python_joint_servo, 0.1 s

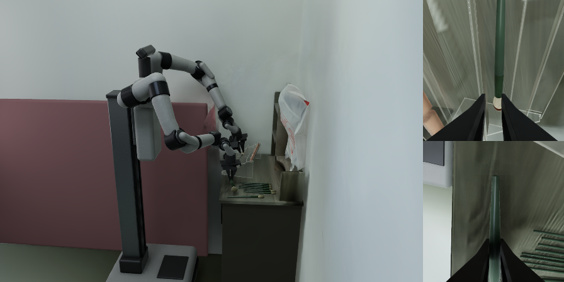R joints -26 22 -63 -99 -57 49 -80, 406 -29 29, 3 -5 -100, 98 21 2, 10. L joints -74 32 -106 -81 16 33 -25, 458 210 89, 27 15 -95, -95 18 -24, 16. Camera 463 -1760 865, -8 94 -34, 100 9 0
right.servo_j([-0.446, 0.385, -1.101, -1.724, -0.986, 0.859, -1.395])
right.gripper.move(0.010)
left.servo_j([-1.298, 0.558, -1.857, -1.414, 0.279, 0.579, -0.441])
left.gripper.move(0.016)

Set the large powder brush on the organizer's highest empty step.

right.servo_j([-0.466, 0.468, -1.088, -1.818, -0.951, 0.771, -1.384])
right.gripper.move(0.000)
left.servo_j([-1.366, 0.582, -1.877, -1.486, 0.284, 0.584, -0.453])
left.gripper.move(0.032)
